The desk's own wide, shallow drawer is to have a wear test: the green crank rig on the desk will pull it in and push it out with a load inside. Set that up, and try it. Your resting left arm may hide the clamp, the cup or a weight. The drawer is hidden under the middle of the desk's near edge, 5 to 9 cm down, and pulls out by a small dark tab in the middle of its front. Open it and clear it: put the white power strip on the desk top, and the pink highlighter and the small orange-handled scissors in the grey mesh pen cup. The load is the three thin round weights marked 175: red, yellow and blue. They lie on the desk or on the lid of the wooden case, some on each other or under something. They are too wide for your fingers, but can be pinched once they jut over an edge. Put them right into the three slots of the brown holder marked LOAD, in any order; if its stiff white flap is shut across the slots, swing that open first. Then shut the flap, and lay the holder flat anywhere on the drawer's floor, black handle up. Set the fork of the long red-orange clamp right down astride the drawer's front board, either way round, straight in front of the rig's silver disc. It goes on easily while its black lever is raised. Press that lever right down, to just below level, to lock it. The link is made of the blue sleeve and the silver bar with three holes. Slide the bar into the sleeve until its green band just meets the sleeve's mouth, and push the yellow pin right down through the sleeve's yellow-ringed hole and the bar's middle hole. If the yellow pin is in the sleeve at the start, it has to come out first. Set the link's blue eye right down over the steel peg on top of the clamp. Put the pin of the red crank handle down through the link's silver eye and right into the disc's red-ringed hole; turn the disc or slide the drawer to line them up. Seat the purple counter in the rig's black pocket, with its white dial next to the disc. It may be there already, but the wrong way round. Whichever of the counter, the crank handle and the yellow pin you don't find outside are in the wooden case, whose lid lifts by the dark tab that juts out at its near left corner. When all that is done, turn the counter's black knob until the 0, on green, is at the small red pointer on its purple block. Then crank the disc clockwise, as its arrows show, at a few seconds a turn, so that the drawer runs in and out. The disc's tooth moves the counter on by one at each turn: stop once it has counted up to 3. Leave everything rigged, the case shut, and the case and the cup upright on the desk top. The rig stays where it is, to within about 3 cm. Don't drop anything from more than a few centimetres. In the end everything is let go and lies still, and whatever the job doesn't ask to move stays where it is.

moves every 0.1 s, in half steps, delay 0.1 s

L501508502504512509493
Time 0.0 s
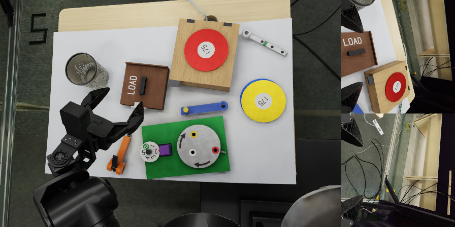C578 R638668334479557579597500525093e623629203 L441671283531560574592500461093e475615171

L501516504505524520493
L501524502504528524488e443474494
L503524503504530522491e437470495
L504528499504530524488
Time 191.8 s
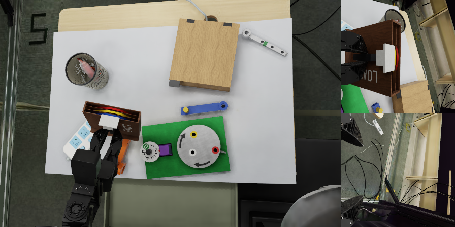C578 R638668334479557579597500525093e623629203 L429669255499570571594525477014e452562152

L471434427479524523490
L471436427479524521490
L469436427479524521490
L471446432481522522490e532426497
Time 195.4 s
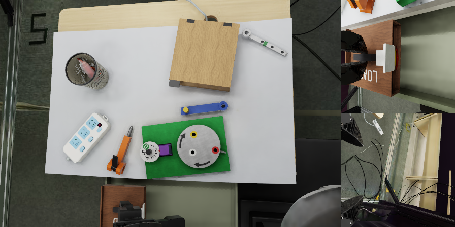C578 R638668334479557579597500525093e623629203 L426710197455589500500500400014e432579178

L498512499
L498510499
L498510499
L498510499
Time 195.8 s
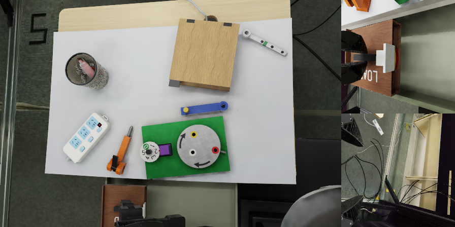C578 R638668334479557579597500525093e623629203 L426712197455589500500500400014e433581178

L498508499
L498504499
hold
hold
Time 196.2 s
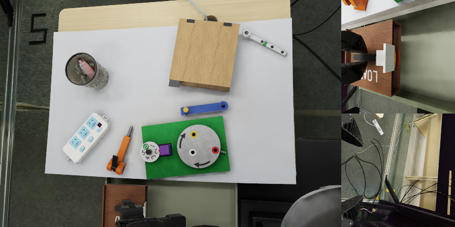C578 R638668334479557579597500525093e623629203 L426713197455589500500500400014e434583177

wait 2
L498524499
L498544501
L499540502
L499532504
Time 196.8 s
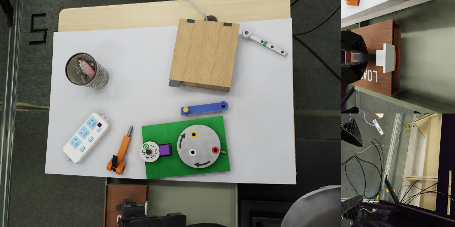C578 R638668334479557579597500525093e623629203 L425719197455589500500500400014e436586177

L499528504
L499526502
L499520504
L499514504
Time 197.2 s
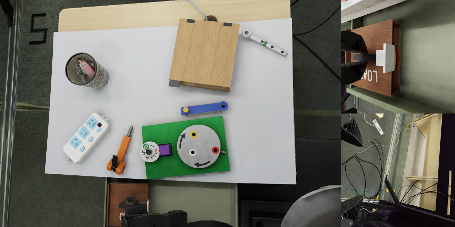C578 R638668334479557579597500525093e623629203 L425725197455589500500500400014e439590176

L498512501
L499512502
L500512500
L499510502
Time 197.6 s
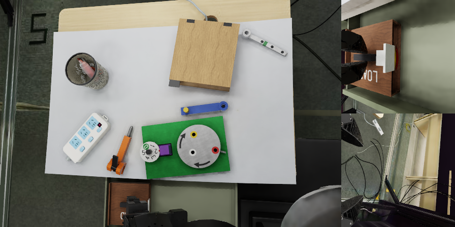C578 R638668334479557579597500525093e623629203 L425727197455589500500500400014e440592176

L498510501
L499508502
hold
hold
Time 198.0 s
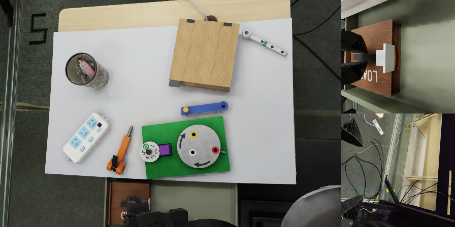C578 R638668334479557579597500525093e623629203 L425728197454589500500500400014e441594176

L499504502500502500517
L499504502500502500517
L500502500500500500514
L504502499499500498506
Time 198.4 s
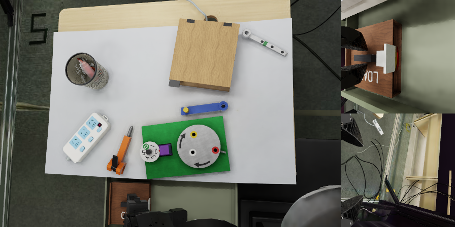C578 R638668334479557579597500525093e623629203 L425728197454589501499500400028e441594177

L504502499
hold
hold
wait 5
L506460500501500498488
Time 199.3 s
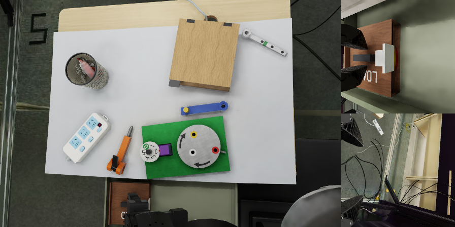C578 R638668334479557579597500525093e623629203 L425729197455589500499500400029e439591177

L515420500501500496488
L527438499500500485482
L538474498498500477488
L534488503500500477483
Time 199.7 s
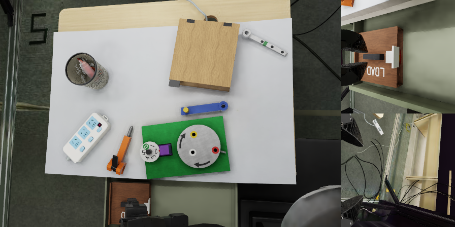C578 R638668334479557579597500525093e623629203 L431718197464593499500499400011e434582177

L534492503502500480488
L518494503501502490495
L501496502
L502514501
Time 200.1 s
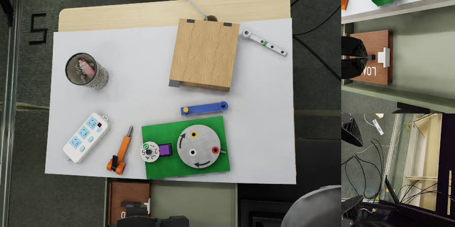C578 R638668334479557579597500525093e623629203 L435717197472596500499500400000e432579178

L506532500
L515534498
L523528498
L534516499
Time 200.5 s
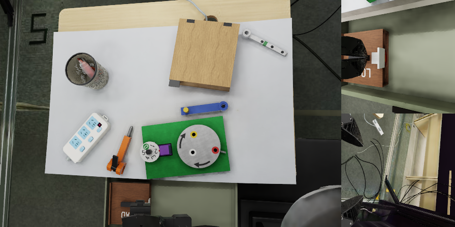C578 R638668334479557579597500525093e623629203 L438722198472596500498500400000e434583177

L538506496
L551504498
L553504496
L547512497
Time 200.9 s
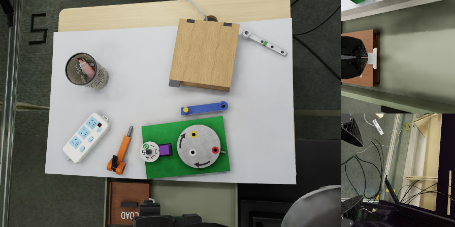C578 R638668334479557579597500525093e623629203 L444723198471596500498500400000e437587176

L542522497
L530530498
L519536497
L505534497
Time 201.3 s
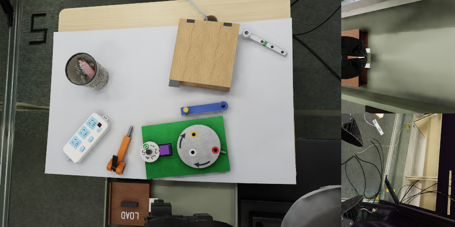C578 R638668334479557579597500525093e623629203 L450728197472596500499500400000e441592174

L494530498
L487524501
L490512499
L490508499
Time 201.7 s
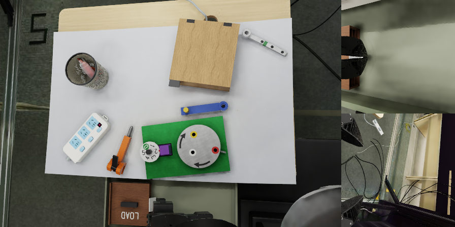C578 R638668334479557579597500525093e623629203 L450733197473596500499500400000e443595175

L485508500
L484508500
L484508500
L485506502
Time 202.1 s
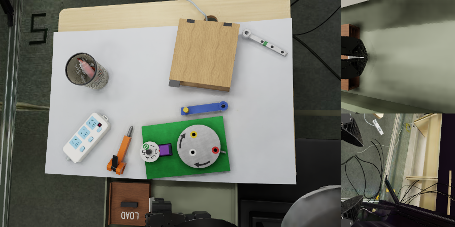C578 R638668334479557579597500525093e623629203 L448734197473596500499499400000e443595175

L485506502
L487506503
L491504504
L491502504
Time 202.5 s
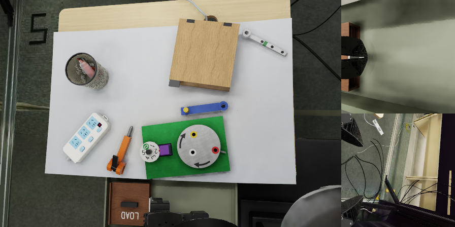C578 R638668334479557579597500525093e623629203 L447735197473596500499499400000e443595175

L491500502
L491500502
L491500502
L491500502
L491500502
L491500502
L491500502
L491500502
L491500502
L491500502
L491500502
L503476503
L516452502
L521420500
L511396497
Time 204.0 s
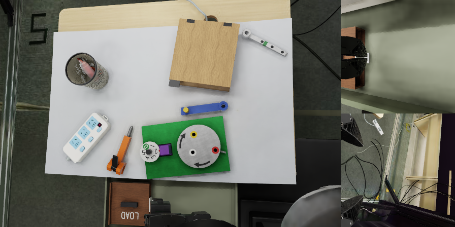C578 R638668334479557579597500525093e623629203 L449726197472596500499500400000e440589175

L500402500501488488514
L498422499500478477507
L485426510503476476506
L481428509503474476500
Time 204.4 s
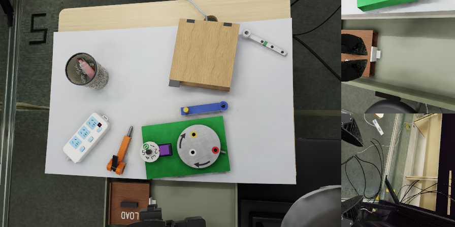C578 R638668334479557579597500525093e623629203 L450709196487599497513498401006e432570175

L475428508502474478500
L471428506504472478500
L470428502502472478507
L466430501500472479507
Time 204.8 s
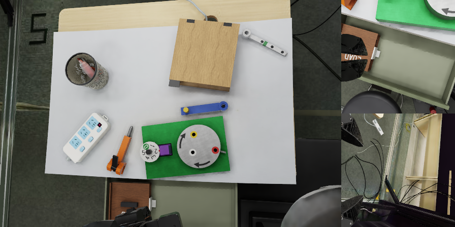C578 R638668334479557579597500525093e623629203 L450695197508600497532494405007e433550171

L466432501502472480509
L468432501502472480506e542450460
L468432495500470479507e541460466
L471432500502470478505
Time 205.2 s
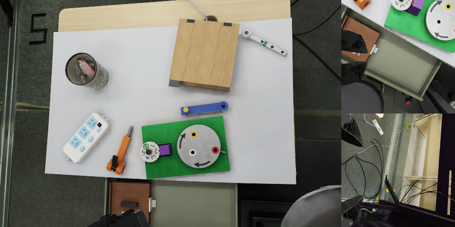C578 R638668334479557579597500525093e623629203 L447680197528596501549486414017e440539164

L471438498502472480506
L471442498500472479500
L476450504500472477506
L476458506500472477505
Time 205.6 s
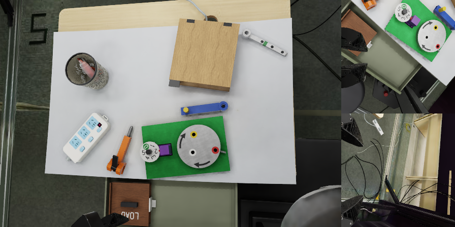C578 R638668334479557579597500525093e623629203 L444668198544589508562476425023e443536162

L478468511500470477507
L479476517500470477505
L482490526493480494505
L480500534484488514500
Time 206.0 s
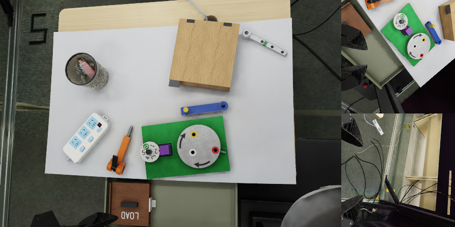C578 R638668334479557579597500525093e623629203 L440663201553583517572466440030e442536163

L485510552479494523500
L485524560478496527500e474490534
L493534562481498524505e464514538
L494540565484498520505
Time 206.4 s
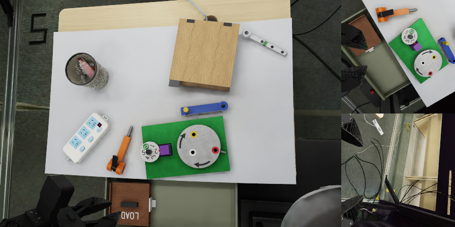C578 R638668334479557579597500525093e623629203 L436668212536593505581471449032e437534170

L494540557486500519500
L494540559486500519500
L492544558484498518500
L493542560487500517500
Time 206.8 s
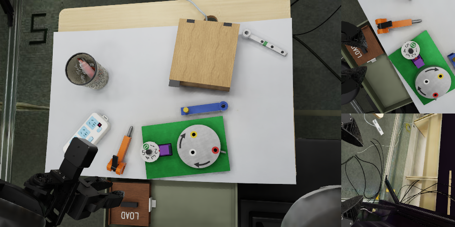C578 R638668334479557579597500525093e623629203 L435677222522597493586477455036e428543182

L489542559486498519500
L486544558486496521500
L488544559486498519500
L488544557484498520506
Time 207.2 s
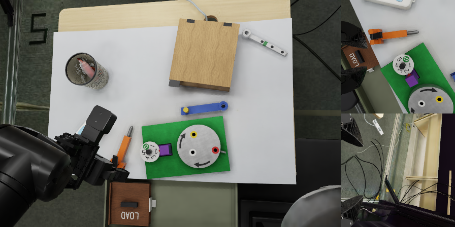C578 R638668334479557579597500525093e623629203 L433685233509598483590485459036e421555201

L486546556484498520506
L485542552486500519500
L486526529490500512500
L487520523491500510500
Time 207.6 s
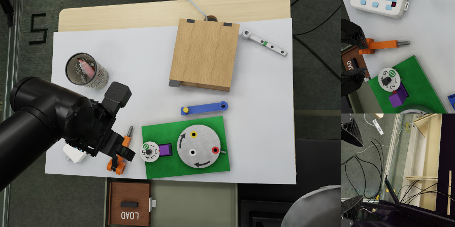C578 R638668334479557579597500525093e623629203 L431693242497597474592492461041e421563222

L488520520490496512500
L491522524493498510500
L487518515493500509500
L488514511493500509500
